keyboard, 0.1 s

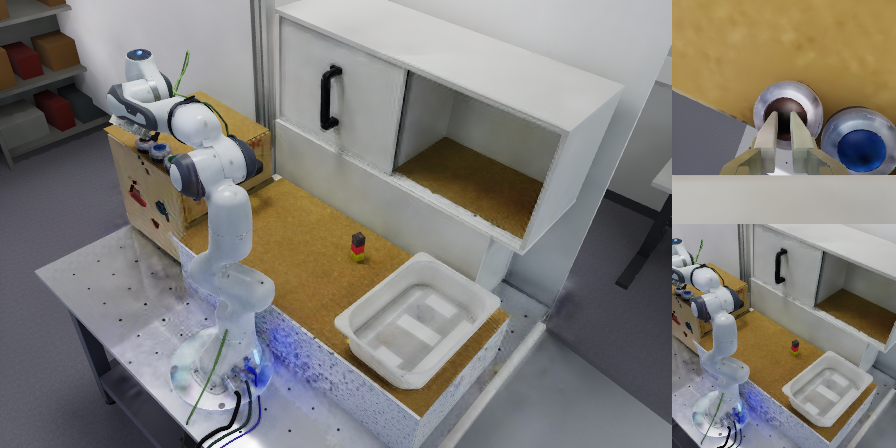R -582 1004 1605, -16 96 23, 91 23 -35, 12. Camera 1269, 3 65 76, 100 -5 0

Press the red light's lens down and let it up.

> d12 r6 s5 k1 z42
